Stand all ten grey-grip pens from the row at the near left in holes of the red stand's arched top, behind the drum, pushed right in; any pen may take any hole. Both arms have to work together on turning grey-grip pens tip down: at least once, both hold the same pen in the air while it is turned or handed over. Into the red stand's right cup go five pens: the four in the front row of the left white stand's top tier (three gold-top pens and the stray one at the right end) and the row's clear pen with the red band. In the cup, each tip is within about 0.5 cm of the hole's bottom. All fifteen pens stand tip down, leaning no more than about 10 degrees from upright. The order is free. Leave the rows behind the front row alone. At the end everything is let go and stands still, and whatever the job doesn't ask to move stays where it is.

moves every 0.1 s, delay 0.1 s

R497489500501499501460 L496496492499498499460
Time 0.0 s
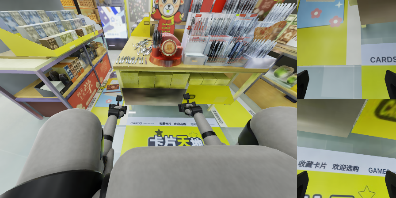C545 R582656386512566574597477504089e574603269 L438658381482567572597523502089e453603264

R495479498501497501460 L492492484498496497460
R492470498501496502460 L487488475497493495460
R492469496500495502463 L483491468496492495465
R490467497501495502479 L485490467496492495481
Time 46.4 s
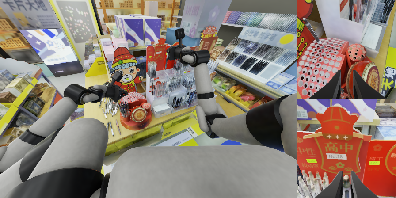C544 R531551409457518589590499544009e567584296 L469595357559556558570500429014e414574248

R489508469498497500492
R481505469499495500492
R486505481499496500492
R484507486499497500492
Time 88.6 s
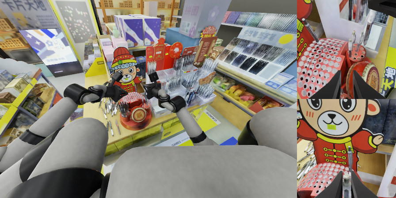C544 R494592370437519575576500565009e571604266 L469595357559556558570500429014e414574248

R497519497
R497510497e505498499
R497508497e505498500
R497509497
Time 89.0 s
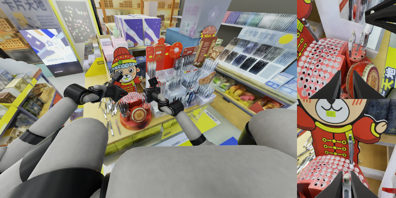C544 R494599370436520574576500565009e571604264 L469595357559556558570500429014e414574248

R499508499
R498508498
R498509498
R498509498
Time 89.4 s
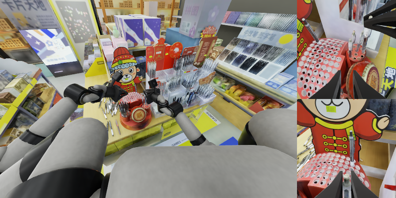C544 R493601370436520574576500565009e572604264 L469595357559556558570500429014e414574248

R498508498
R498505497
R498502497
R498501498
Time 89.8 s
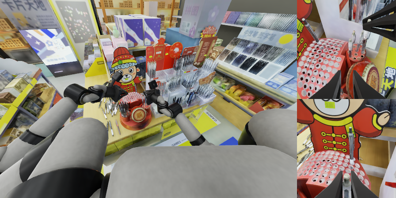C544 R494603371436520575576500565009e572604264 L469595357559556558570500429014e414574248

R498501498
R498501498
R499501498
hold
hold
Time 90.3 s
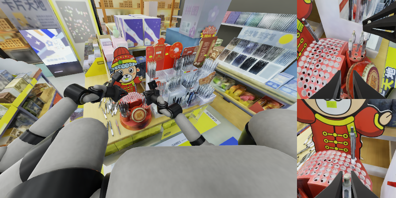C544 R493604370436520574576500565009e572604264 L469595357559556558570500429014e414574248

hold
hold
R499502500
R499505501501500501492
R499506502
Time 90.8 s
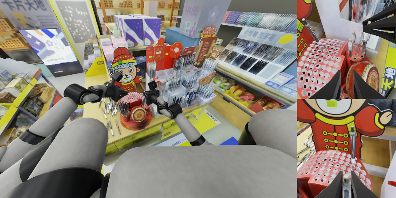C544 R493604370436520574576500565009e572604263 L469595357559556558570500429014e414574248

R499506502501500501492
R499504503
R499504502
R500505502
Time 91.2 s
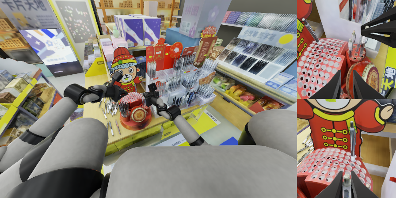C544 R493608371436519575576500565009e572604263 L469595357559556558570500429014e414574248

R500504502501500501492
R500506501
R500506501
R500505501
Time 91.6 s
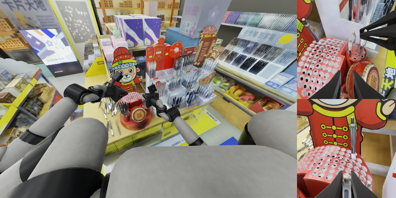C544 R492610371436518575576500565009e571605262 L469595357559556558570500429014e414574248

R500505501
R500503501
R500504501
R501504501
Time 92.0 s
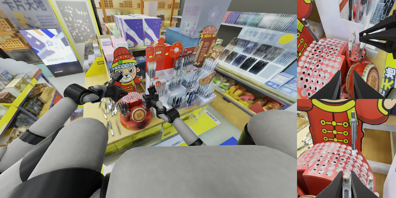C544 R492613371436518575576500565009e571605262 L469595357559556558570500429014e414574248

R501505501
R501505502
R501506502
R501505502
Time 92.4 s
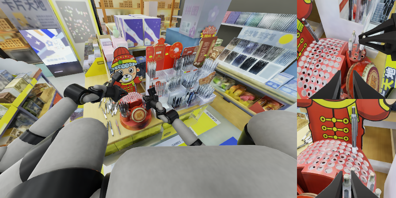C544 R492615371436517575576500565009e571605262 L469595357559556558570500429014e414574248

R501505501
R501506501
R501506501
R501506501
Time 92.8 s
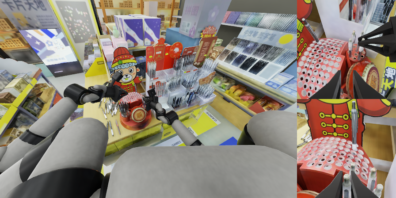C544 R492617371436517575576500565009e570605261 L469595357559556558570500429014e414574248

R501506502
R501505502
R501505501
R501505501
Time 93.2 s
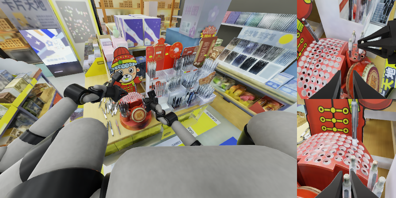C544 R492620371436518575576500565009e570606261 L469595357559556558570500429014e414574248

R501505502
R501507501
R501510501
R500500500500500500492
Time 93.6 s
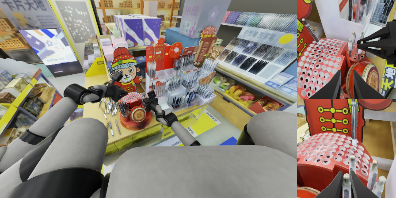C544 R492621371436516575576500565009e569606261 L469595357559556558570500429014e414574248

R500500500
hold
R501503501
R502502500499500500514 L492504502499497500500
R502501501500500500511 L484509503499493500500
R502493499500500500509 L473516505499488501500
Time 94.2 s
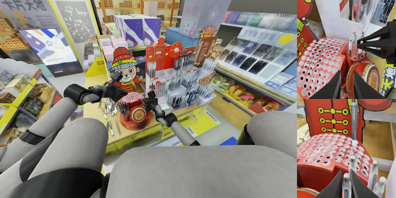C544 R492621371436515575576499565014e569606261 L467595358558556559571500430014e415575247

R503484497 L469520506498486501500
R504482497 L472518505498488500500
R506479496498498498500 L471517505499488501500
R507474494495496496500 L468518506499486501500e503504494
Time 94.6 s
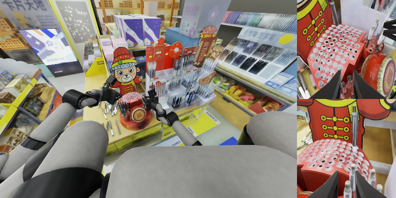C544 R493616370435516574575499566019e571605260 L457602359548558566581500442014e416578244

R506470494496495496500 L468520506498486501500e503504495
R504473496496492495500 L471520505498486500500
R505482495493490493500 L471521504498486501500
R507485498493491492500 L474520502497487500500
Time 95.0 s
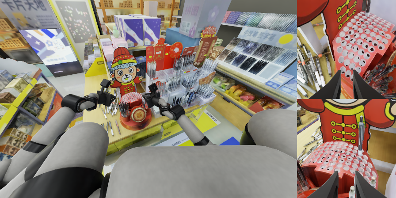C544 R494607366430525567569500572019e577602264 L445609362533560573591500458014e418581243

R506481501495490493500 L476525499495487501512
R505480503495487493500 L478528496493485502512
R506483505496490494500 L484524496494488502508
R505482510497489494492 L487521496494489501500
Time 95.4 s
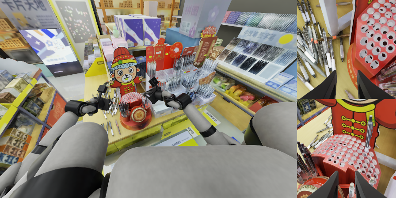C544 R495601366424537553557500582019e583596272 L436620360519566573597499476024e421585242

R504482511496486494492 L486526494492487502500
R507488511497490495495 L490522493493490501500
R507481516499488496500 L493521494493490499500
R504483516497483495500 L491525493491486499500
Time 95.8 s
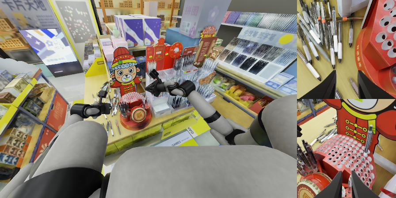C544 R496596370419544538542499591011e586586283 L432630358508573568600499490025e426590244

R508481522498482494500 L496531492489484496500
R505473523501482495500 L503528493490484493500e541530514
R503478518501486496500 L506521497491485491500e548530517
R501485513500490497500 L509519498492484489500
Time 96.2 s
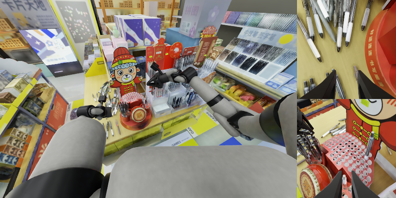C544 R499590377416552517520501598011e587574293 L430642354499582557599493511025e436598248

R497490505500494499500 L510517499492485489500
R497495501 L511516500492485489500
R498498499 L514518501491488488500e546508530
R498499499 L514519503490490488500
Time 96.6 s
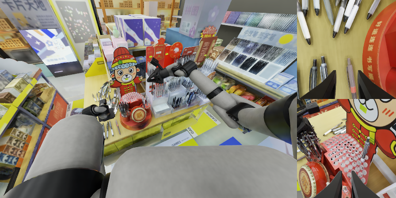C544 R499587379416553511513500599011e586568298 L433650352500589546593483533025e452605256

R499499499 L512512504494494491500
R499498499 L508508505494498495500
R499498499 L504510503493500497500
L502510504493500497500e508492522
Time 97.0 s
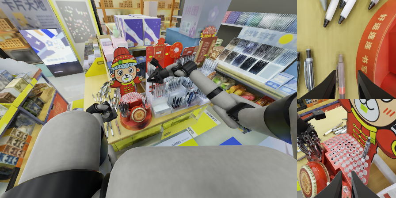C544 R499587379416553511513500599011e586568298 L437657353508592537588476541025e460605265

L502507504494500497500e509492520
L506504505496500496500
L506501504498501498500
L502502502498501499500
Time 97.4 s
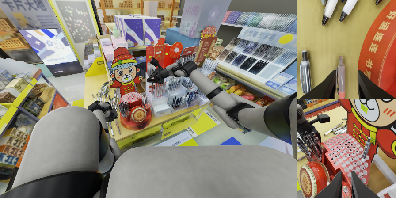C544 R499587379416553511513500599011e586568298 L437660354511595530587477543025e461602271

L503504502497501498500
L503505503496501498500e503492514
L503504503496502498500e504492514
L505500504498501498500
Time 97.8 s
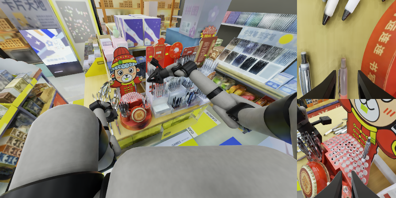C544 R499587379416553511513500599011e586568298 L437663354512596525587477544025e461601274

L503498503
L501498501
hold
hold
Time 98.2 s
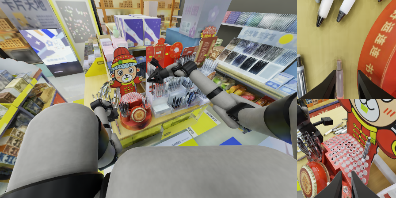C544 R499587379416553511513500599011e586568298 L438663355514596525587477543025e462600276

L498502499499500502500
L496504497497500504500
L497505498498500504500
L499504501
L500503502
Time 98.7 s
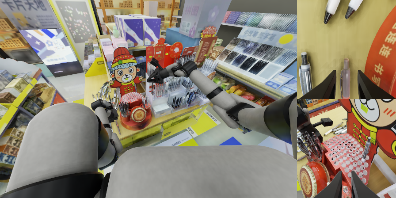C544 R499587379416553511513500599011e586568298 L437665353511597522588480544025e462600276

L500505501
L500505501
L499505501
L499503502
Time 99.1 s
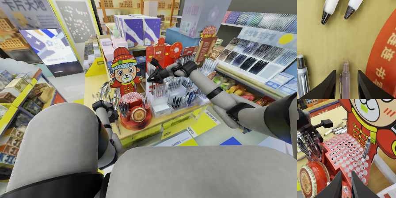C544 R499587379416553511513500599011e586568298 L437667353510597522588481544025e462600276

L500503501e505499502
L500501503e505499503
R500500500 L500500500500500500500
L500500500
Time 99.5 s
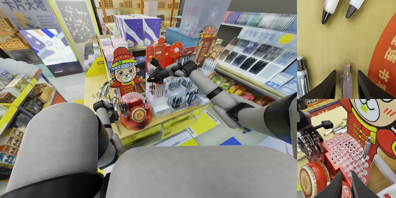C544 R499587379416553511513500599011e586568298 L437668353510597521588482544025e463600276

L501494501
L501494501
L501496500
hold
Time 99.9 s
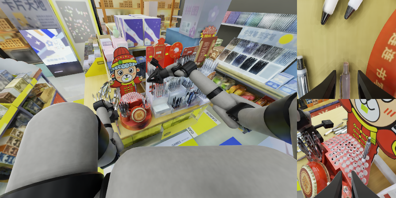C544 R499587379416553511513500599011e586568298 L437667353510597521588481544025e463599277

L500499500500500500475
L500499500500500500475
L500499500500500500486
L500499500500500500492
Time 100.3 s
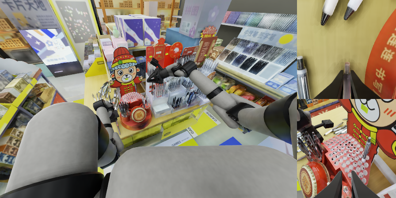C544 R499587379416553511513500599011e586568298 L437667354510597521588481544008e463600277

L500499500500500500492
L500499500500500500492
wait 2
L500492500503499502492
L499484501506499503493
L497475501510501505492
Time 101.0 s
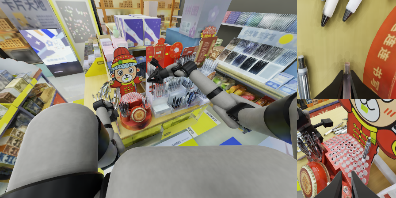C544 R499587379416553511513500599011e586568298 L437664354509597525588481544008e464601275

L495469500511503506492
L498477500508504504492
L494477501508507505492
L492472502510510506493
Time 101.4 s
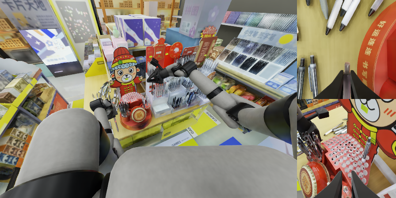C544 R499587379416553511513500599011e586568298 L435653355503593537591482538008e465604268

L492475502508508505492
L491475502508509505492
L493471503510511505493
L492475503508509505492
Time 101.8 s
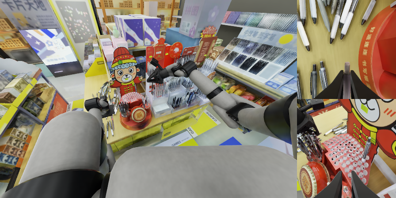C544 R499587379416553511513500599011e586568298 L432643356501588547596485525008e457605262

L493475503508509505492
L493469504510511505493
L493473503509509505493
L495473503508509504492
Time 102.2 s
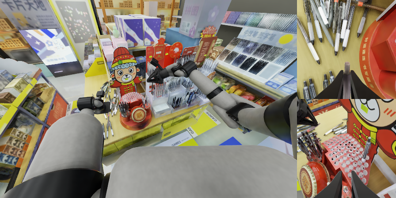C544 R499587379416553511513500599011e586568298 L429632357501582557599491511008e447603255

L499470504510512503493
L499473504508510503493e474487487
L499473504508510503493e473485488
L503469504509512502493
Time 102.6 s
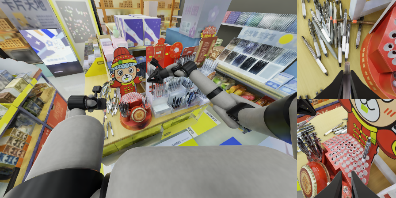C544 R499587379416553511513500599011e586568298 L428621358506575566600494497008e439599251

L501474503508510502493
R496500498499500503520 L506474504508511500493
R492501496498499506520 L511471504508514499493
R493501497498500505512 L506474504507511500492
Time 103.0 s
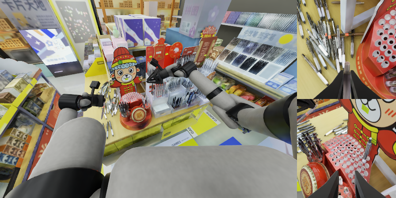C544 R498588378415552510512501599023e585569297 L429611360515568572598496483008e432595247

R489499495496500509500 L510474505507512499493
R485499494495500514500 L514469505508514497493
R487501495496500511500 L509475504507510498493e486486496
R486505494495500511500 L512475504507511498493e486486497
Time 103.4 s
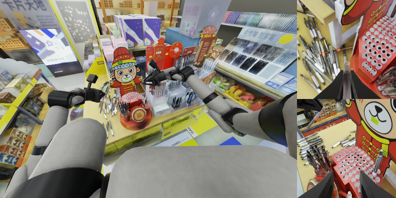C544 R492589375409541506510507599030e583575296 L431599362528559576594497467008e427591245

R483502493494499515500 L515473504508514498493
R486498496496500512500 L510478503506511498493
R486503494494500512500 L515480505506511497493
R481502492494499516500 L522475507507515496493
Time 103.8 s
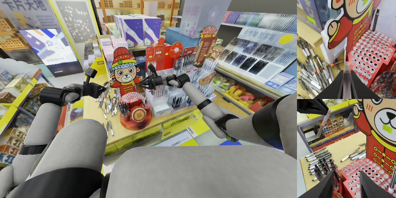C544 R486591372404527502507515599030e578581293 L436591363540552576589499453008e423587245

R486499494496499512500 L517480505506511497493
R486503492495499511500 L520484506505511497493
R482501492494499514500 L530486507506514496493
R483498493495499513500 L527487506505512496493
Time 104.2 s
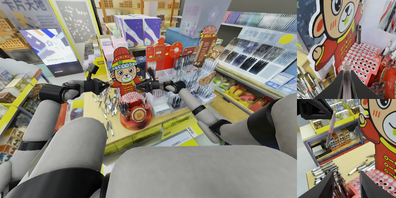C544 R480592370401511501503522597030e573586291 L444585365554544571580499440008e422585247

R482501494495499509500 L521489506504509497493
R480499496497499507500 L521494506503509497493e495492507
R477496496498499508500 L524495505503509497493e495492507
R481496496498499506500 L518494504503507498493
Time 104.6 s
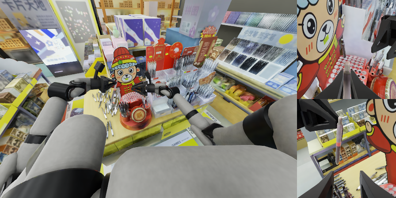C544 R473592368400498500499528596030e567590289 L453582368565538566571499430008e421584250

R487499497498499504500 L513495503503505498493
R490500498 L510496502502504499493
R492499500 L508497502502503499493
R491497500 L509496502502504499493
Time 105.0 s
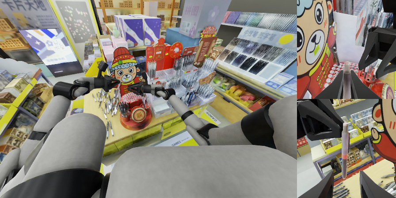C544 R468592367400493498496529595030e563591289 L458582369570535563567500426008e421583252

R492498501 L507497502501503499493
R492498500 L507497502501503499493
R493499501 L507497503502503499493
R495499501 L505498502
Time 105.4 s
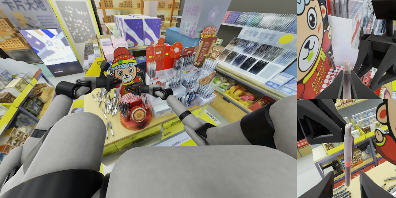C544 R464592366400492498495530595030e561591290 L461581369573534560564499423008e421582253

R498500502 L502497501
R500499502 L500497501
L500497501
L500497501
L501498500
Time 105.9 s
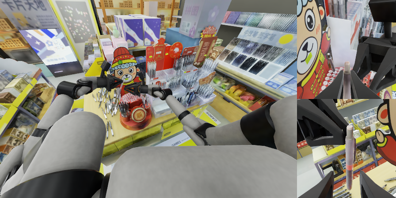C544 R463592366400492498495530595030e560591290 L462581369573533560563500423008e421582253

L500498500
hold
hold
R494498501
R489498502
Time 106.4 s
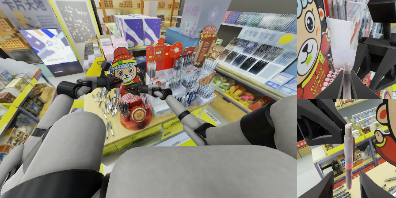C544 R463592366400493498496530595030e560591290 L462581369573533559563500422008e421582254

R486497501
R491496500
R493496500
R493498501
